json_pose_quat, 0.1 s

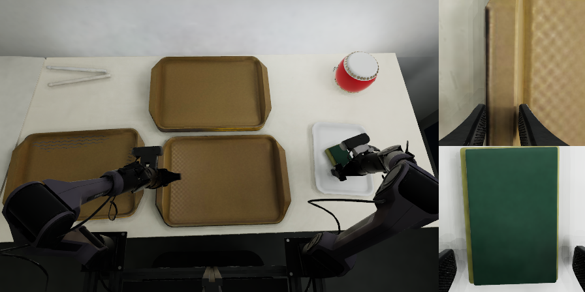R 284 -460 31, 22 9 -97, 39 -92 0, 94. L 221 165 38, 26 -8 -96, 7 -99 10, 27. Camera -12 -13 942, 36 -1 -93, 3 -100 2
{"right": {"position": [0.284, -0.460, 0.031], "rotation": [0.024, -0.973, -0.200, -0.116], "gripper": 0.094}, "left": {"position": [0.221, 0.165, 0.038], "rotation": [0.046, 0.989, 0.040, 0.131], "gripper": 0.027}}

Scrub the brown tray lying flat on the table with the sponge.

{"right": {"position": [0.284, -0.460, 0.043], "rotation": [0.030, -0.973, -0.195, -0.117], "gripper": 0.095}, "left": {"position": [0.219, 0.166, 0.037], "rotation": [0.044, 0.990, 0.040, 0.127], "gripper": 0.000}}
